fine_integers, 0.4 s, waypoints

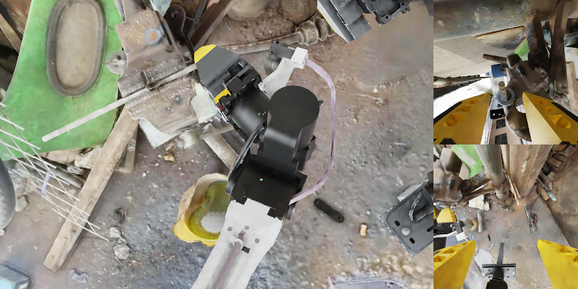R 278 -298 689, 47 -1 -88, 0 -100 1, 94. L 361 -89 586, 98 6 -17, -18 9 -98, 50. Camera 112 -94 1275, 22 9 -97, -60 -77 -21
27780,-29815,68863,30394,-12,7560,9400,36119,-8946,58644,-12859,13425,-10109,5005

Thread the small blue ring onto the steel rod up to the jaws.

27784,-29814,68870,30392,-11,7565,9400,36089,-9966,58829,-12855,13373,-10239,4959
